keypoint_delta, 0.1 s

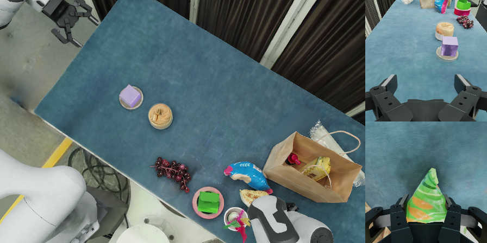R 282 1342 -14, -17 97 17, -73 -1 -69, 49. L -309 1243 569, 71 54 -46, -54 -1 -84, 85. Camera 1377, 0 98 22, 100 0 0

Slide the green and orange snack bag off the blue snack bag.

R501499503504500503497500497 L500500500498500496502500504
